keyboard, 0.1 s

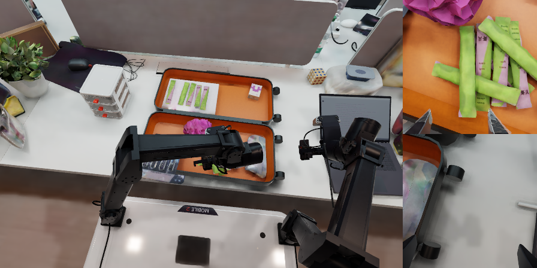R 387 655 354, -4 83 56, 100 0 7, 88. L 67 717 340, -10 89 43, 98 1 21, 43. Camera 842, 2 85 52, 100 -2 0

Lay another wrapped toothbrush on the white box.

L> a4 f19 w13 l2
